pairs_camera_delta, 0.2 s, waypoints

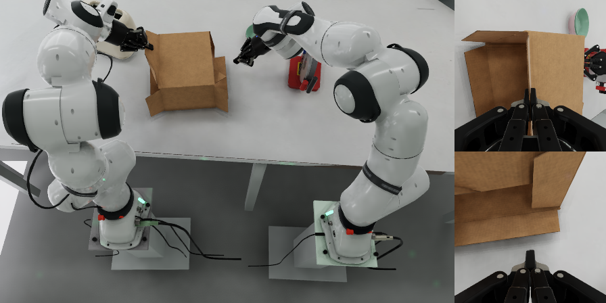R 38 -349 1326, -65 28 71, 8 -90 43, 0. L -273 -365 1206, 65 12 75, 74 -28 -61, 4. Camera 1129, 1 -41 -91

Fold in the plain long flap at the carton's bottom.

R: position x=+1 y=+28 z=+13 rotation rx=+1.3 ry=+0.3 rz=+1.2 grip=+1 | L: position x=+0 y=+0 z=+2 rotation rx=+0.3 ry=-0.1 rz=+0.4 grip=-3
